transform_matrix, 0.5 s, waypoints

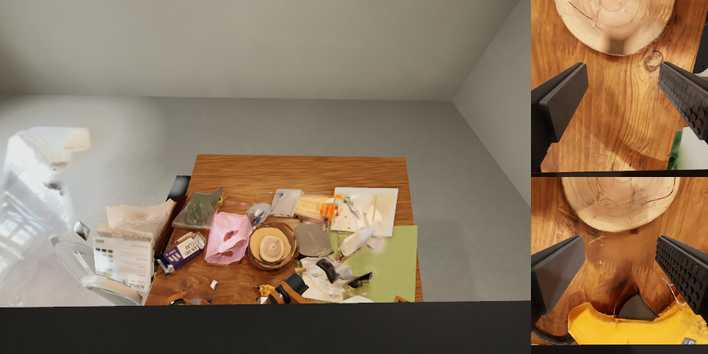R 223 32 55, 1 20 -98, 100 0 1, 58. L 219 181 52, 0 -19 -98, -100 0 0, 60. Base. Camera 57 1 1116, 62 -1 -78, -1 -100 0
right matrix: 0.001 1.000 0.007 0.223 0.979 -0.002 0.204 0.032 0.204 0.007 -0.979 0.055; gripper: 0.058
left matrix: -0.004 -1.000 0.001 0.219 -0.981 0.004 -0.193 0.181 0.193 -0.002 -0.981 0.052; gripper: 0.060
base: 0.000 0.000 0.000

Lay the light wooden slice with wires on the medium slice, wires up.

right matrix: -0.004 1.000 0.008 0.226 0.979 0.002 0.202 0.031 0.202 0.008 -0.979 0.011; gripper: 0.060
left matrix: -0.002 -1.000 0.000 0.223 -0.981 0.002 -0.193 0.179 0.193 -0.001 -0.981 0.008
